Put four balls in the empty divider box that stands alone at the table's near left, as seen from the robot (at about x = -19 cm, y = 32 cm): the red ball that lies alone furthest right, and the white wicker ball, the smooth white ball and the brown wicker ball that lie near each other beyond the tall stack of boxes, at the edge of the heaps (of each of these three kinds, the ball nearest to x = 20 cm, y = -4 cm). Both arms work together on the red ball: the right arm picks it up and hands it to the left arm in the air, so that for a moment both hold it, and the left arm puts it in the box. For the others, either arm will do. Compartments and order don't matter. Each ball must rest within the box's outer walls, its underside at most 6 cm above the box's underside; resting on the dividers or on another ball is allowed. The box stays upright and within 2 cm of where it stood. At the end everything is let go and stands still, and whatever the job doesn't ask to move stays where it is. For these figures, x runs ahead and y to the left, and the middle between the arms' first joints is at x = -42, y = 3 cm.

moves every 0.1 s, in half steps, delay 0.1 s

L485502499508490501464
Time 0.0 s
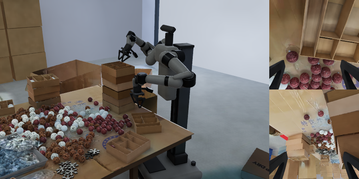C520 R471627756449584480534498406090e537622825 L505681654501600500535499406089e581622618

L470504502516482502464
R502504501 L448506502526470499477
L438504507532464499500e470504502
L428504506534460500500e463500502
L420498499530458500500
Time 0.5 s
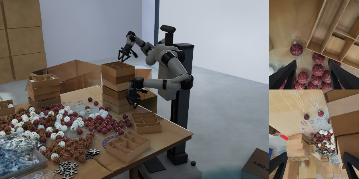C520 R471627756449584480534498406090e537622825 L496684654502598518555514418052e577626620

L416500503533456497500
L419504517536460496500
L419506517534460493500e451522516
L415504518534458493500e450516516
L410500519532458495500
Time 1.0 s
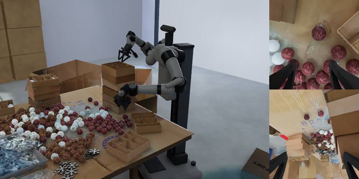C520 R471627756449584480534498406090e537622825 L475687654495589545584528454052e565633624

L409500522530458494500
L409502533531458492500
L410504537529456491500
L408506541527456491500
L409508546527458491500e445522540
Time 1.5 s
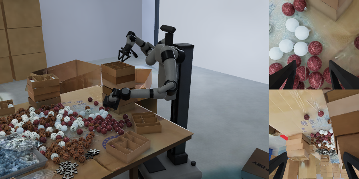C520 R471627756449584480534498406090e537622825 L456689658483580558596526493052e555640630

L411512553525456490500e444522543
L412510555523456489500
L412510562521456489500
L413514564519456488500
L421512565516458491500
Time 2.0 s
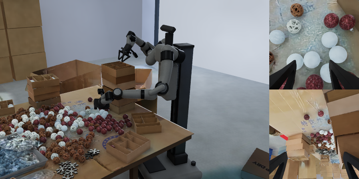C520 R471627756449584480534498406090e537622825 L434694669467571562592512536052e542645642

L428510563513462492500
L441508551510470495500
L453508541508476496500
L464504528505480498500
L473502522505484498500
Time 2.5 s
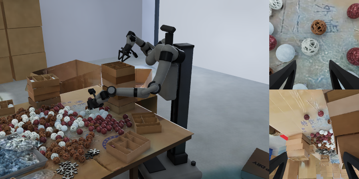C520 R471627756449584480534498406090e537622825 L420698681455568557579502561052e532648654

L483498511503490499500
L491498501
L495498496
L495498496
L495498496
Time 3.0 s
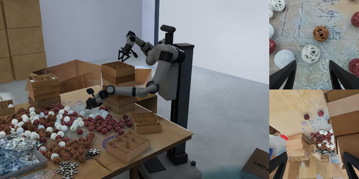C520 R471627756449584480534498406090e537622825 L418698683453568556576500565052e530648657

L495498496
L497498497
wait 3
L490520509497498497500
L481540518495496492500
L480542527496500492500
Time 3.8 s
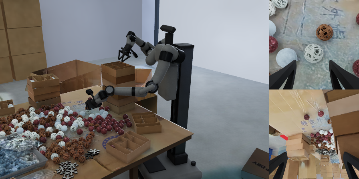C520 R471627756449584480534498406090e537622825 L417703683454572552574499568052e527647659

L479528529
L480518520
L485518518
L491508512501500503470
L495496507501500503470
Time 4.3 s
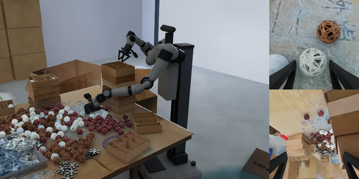C520 R471627756449584480534498406090e537622825 L414710687455573552574498567046e521643666

L496494505501502503482
L499498504501502503492
L501500504502502501492
L499498502500502500492
L499498502
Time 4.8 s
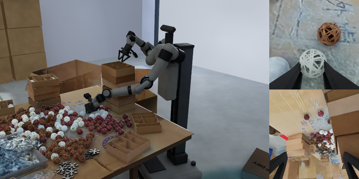C520 R471627756449584480534498406090e537622825 L413709687454572552574499567031e521643666

hold
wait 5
L510478491
L515454482
L534430464496508494490
L556428450491518484490
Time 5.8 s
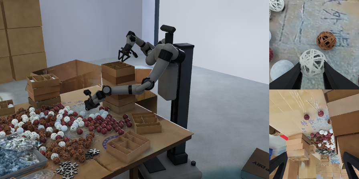C520 R471627756449584480534498406090e537622825 L414701687454571553576499565031e524643661

L578430437487524478490
L585426429487526478490
L601442428485526476490
L609458427485524476490
L617468430485522477490
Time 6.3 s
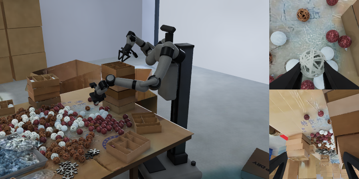C520 R471627756449584480534498406090e537622825 L434684673480582553587490547031e533635642

L620474428484520479490
L623482432486520480490
L625486432485518482490
L628494436484518486490e584424443
L631498439484518486490e588416451
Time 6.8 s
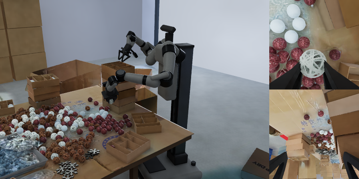C520 R471627756449584480534498406090e537622825 L463677657503590544592481533031e550622626

L629504436483514489490
L628504436481512493490
L631516443482512496490
L640530449483512494490
L639536451482512498490
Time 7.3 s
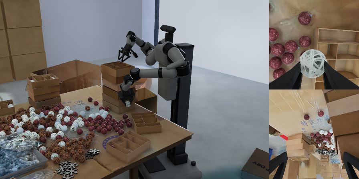C520 R471627756449584480534498406090e537622825 L493677642512595528596481523031e572602618

L634536453480510501490
L626548457480510503490
L617556459478510507490
L584562475482510508490
L555562488487510508490
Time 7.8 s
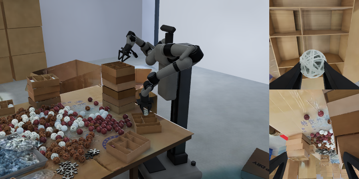C520 R471627756449584480534498406090e537622825 L521688631509599509598490515031e588584621

L525568503494506504490
L515574512
L505566510
L504554506
L503540503
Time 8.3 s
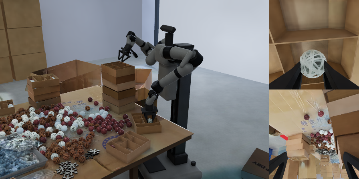C520 R471627756449584480534498406090e537622825 L525703630507600505599493510031e587590620

L506534502
L504518501499498502514
L502508501499498502514
L503504499500498500511
L504504499
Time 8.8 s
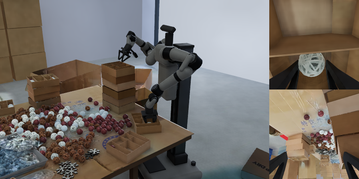C520 R471627756449584480534498406090e537622825 L526707631506600505599494510042e586595619

L504504499
L504502501
L504502501
hold
hold
hold
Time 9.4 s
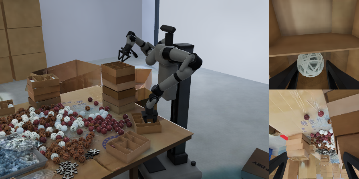C520 R471627756449584480534498406090e537623825 L526708631506600505599494511042e587593620

hold
R485514512491508497473 L500468500
R468528523481514495473 L500436500
R452548534467524490486 L492418497501498498500
R444552537462530488500 L491420497501494496500
R438558537461536486500 L457430512506486494517
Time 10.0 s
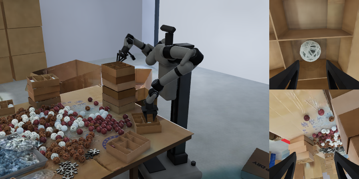C520 R464634760450582473524483404061e541627824 L526697631507600506599492514042e587588621

R437556533461538486500e512560483 L425436520509478493517
R437560526461538484500e505560481 L383448528513474498510
R433546520464540489500 L372462536518472498500
R432542511466540488500 L360474545518472502500
R435556508469540480500 L357480554519474507500e410582497
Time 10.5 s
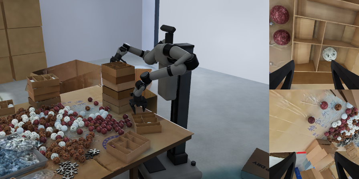C520 R449650767451579462488452413062e543638822 L504685635510598518592485535058e580596619

R437556503470542476500 L358488557521474512500e407576509
R436554496473542475500e468510495 L358490553518472515500
R437552486477538475500e455502496 L357496554518472519500
R437548486480538474500 L364508557520472520500
R438546484484540469500 L366510558519470524500
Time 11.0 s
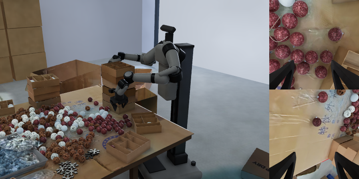C520 R434667767456580460447441439062e536639821 L470684646492594532582488556058e559617622

R439544474483536466500 L374520561519470524500
R439540467484534467500 L376524566521470525500
R438532471488534468500 L378524562520468526500
R456506480493520483500 L427514542513482517500
R448494479493520483500 L431518543511482517500
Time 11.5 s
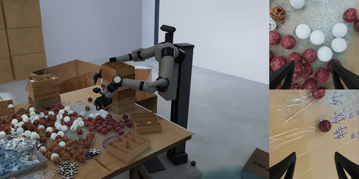C520 R423684760472588461416458466062e517628819 L439689659463584539566495575058e543637635

R442518466488530470500 L405520540513470524500
R448536456486530463500 L389522560517468530500
R447526447484526467500 L401522573518472528500
R455514454488520474500 L420516552515476523500
R466514460491516478500 L434510536512480519500
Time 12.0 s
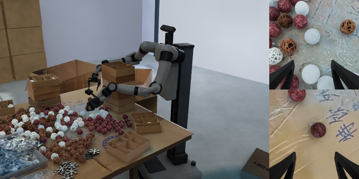C520 R411692754486590458402481490062e504633806 L418695669438570535547497588058e534648652

R477512468493512483500 L449504528507486515500
R481510476495510485500 L461504524505488510500
R490504486496504492500 L478498513504494506500
R496498492 L490494503
L495496496
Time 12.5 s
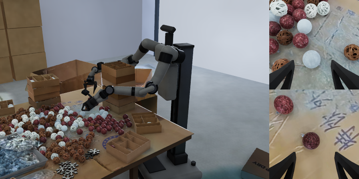C520 R407695749493589455400492499062e497636796 L408696675429563532538496593058e529651663

L497496497
L497498497
L497496497
L497496497
hold
hold
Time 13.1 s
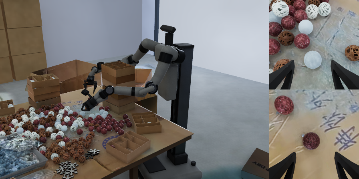C520 R407695749494589455400492499062e497636796 L408696674429562532537496593058e528650663

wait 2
R505518491499500496500 L494524504496500492500
R509534482499500491500 L488546510493500485500
R508550477501498492500 L481548517495502490500
R506550479500498494500 L471526521
R500540481 L475520516
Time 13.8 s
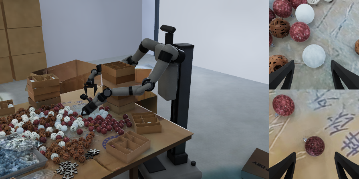C520 R408702747498590455400498499062e496637793 L407706675433568529537497593058e523646666

R497530486 L486522516
R496524488 L490506516502500501469
R497522490 L496498511503500499469
R498512493499500504466 L498496506500500500481
R497504497499500504466 L499500502500500500491
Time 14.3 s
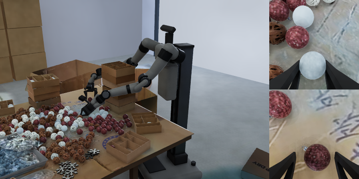C520 R409709744500589455400499499055e495640788 L404709676432568529537497593037e517641670

R496502499499500502479 L499500504500500500491
R497502501499500502493 L501500503501500498491
R498502499499500502493
R498502499499500502493
hold
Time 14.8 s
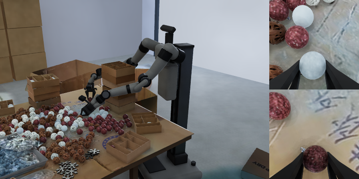C520 R408709744499589455400498498035e495640788 L404709676433568529537497593037e517641670

hold
hold
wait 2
R501486503 L508474496
R500470506 L515448493
R501458509499502497490 L533428474495512492490
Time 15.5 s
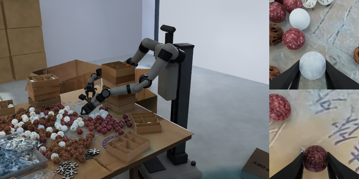C520 R408708743498589455400497498035e495640788 L404705679433567531538495592037e519641667

R501454515496504494490 L552432455491522478490
R498452510488506491490 L575438446490530469490
R501454504483508488490 L577424441488532470490
R505454493480510484490 L588432438488532470490
R506450483476510483490 L598444436486530467490
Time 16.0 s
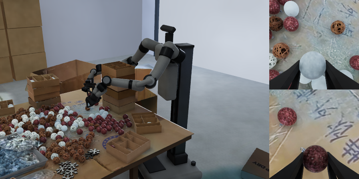C520 R408697744502585447400503502035e495638791 L421689671458582540557489582037e526635650

R505446474473510482490 L608456437486530469490
R505446468471510479490 L612458438484530473490
R507448456470508478490e488486491 L617464442485528476490
R507446451470508478490e486484493 L622470444485526477490
R505446451473508480490 L627478450483526481490
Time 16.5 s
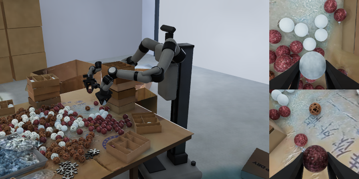C520 R410686736509569428402520508035e494638790 L449679659492592537573480565037e537617632

R506450449473508480490 L628484453483526483490
R510452438470506476490 L630490458483526488490
R507450439472506477490 L631494462484526492490
R507448434471504479490e487490478 L632502469484526496490
R507448433471504479490e485490477 L632508469484526498490
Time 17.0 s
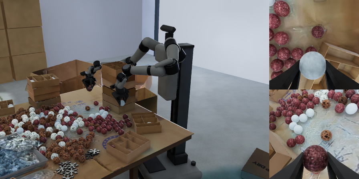C520 R412676723514549414408539507035e492638785 L482677651511596524584478549037e557602622

R507456433474504478490 L631518473482526504490
R509460429474504478490 L628524476480526508490
R510460427472504477490 L619534484483528513490
R506458430473504480490 L612544490484528515490
R505462438477502481490 L581552493486524514490
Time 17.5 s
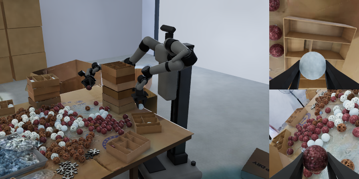C520 R415668706518525405418557499035e490638777 L513684648508599507595490529037e580589621

R505466444479502482490 L548552496491520514490
R504470455482502485490 L512560496494512511490
R504472461483502488490e493494483 L509570499
R503476469485502488490e494492487 L502566501e467534492
R503480474488500491490 L500552506e467526497
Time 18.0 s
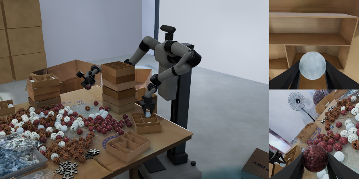C520 R416662694518507402426566491035e489640770 L523699647502600501598498519037e585590622

R501484479492500493490 L487530500
R504482478492500493490 L476518496498504506490
R502484488493500495490 L491514497499502502514
R499488496 L493506495499502502507
R497490501 L491500497499500502505
